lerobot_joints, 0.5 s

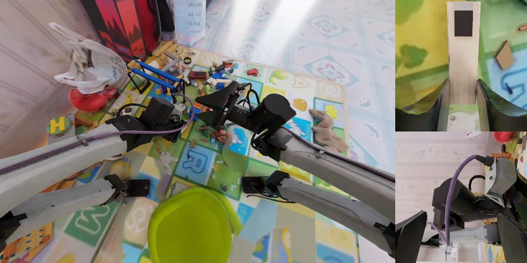R joints 34 71 32 38 -26 90, 253 -14 266, 51 86 -2, -1 -1 -100, 86. L joints -41 81 47 -22 3 -9, 233 89 76, 38 -40 -83, -57 -81 14, 30. Camera 62 7 571, 34 -3 -94, -2 -100 2
{"right_j1.pos": 34.0, "right_j2.pos": 71.1, "right_j3.pos": 32.5, "right_j4.pos": 37.6, "right_j5.pos": -25.7, "right_j6.pos": 89.8, "right_grip.pos": 99, "left_j1.pos": -40.7, "left_j2.pos": 81.4, "left_j3.pos": 47.1, "left_j4.pos": -22.3, "left_j5.pos": 3.5, "left_j6.pos": -9.2, "left_grip.pos": 34}

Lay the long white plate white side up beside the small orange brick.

{"right_j1.pos": 34.1, "right_j2.pos": 71.5, "right_j3.pos": 32.5, "right_j4.pos": 37.8, "right_j5.pos": -25.4, "right_j6.pos": 89.5, "right_grip.pos": 100, "left_j1.pos": -43.4, "left_j2.pos": 87.8, "left_j3.pos": 41.8, "left_j4.pos": -14.2, "left_j5.pos": -4.1, "left_j6.pos": -7.4, "left_grip.pos": 0}
